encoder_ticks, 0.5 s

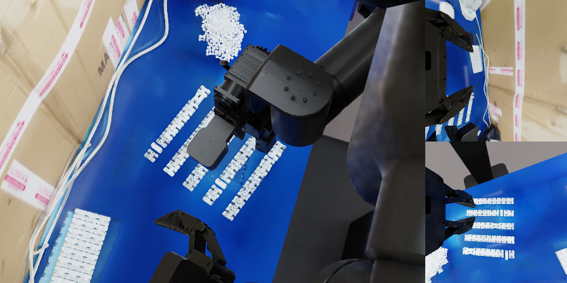R joints 4 -9 59 -101 86 77 89, 156 -50 42, -11 2 -99, 94 -31 -11, 30. L joints 59 8 4 -144 6 25 -6, 264 211 200, 80 -16 -58, -16 -99 4, 95. Camera 131 246 987, 9 -27 -96, -95 -32 0
2097,1944,2714,895,3023,2926,3058,30,2724,2140,2092,409,2113,2335,1983,95

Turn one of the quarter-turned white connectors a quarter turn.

2090,1895,2626,837,2901,2846,2973,31,2724,2140,2092,409,2113,2335,1983,95
